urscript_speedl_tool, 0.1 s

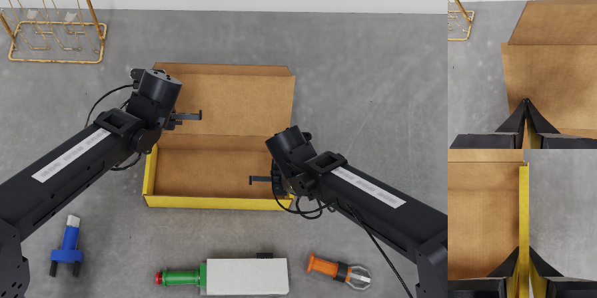R 144 812 340, 0 93 37, 100 1 -2, 8. L -118 720 458, 0 73 69, 100 2 -2, 0. Camera 853, 1 89 45, 100 -1 0

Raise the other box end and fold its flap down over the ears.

speedl(in_tool([0.005, -0.003, -0.001, 0.00, 0.00, 0.00]), a=5) # right
rq_move(192) # right
speedl(in_tool([0.000, 0.000, 0.000, 0.00, 0.00, 0.00]), a=5) # left
rq_move(255) # left
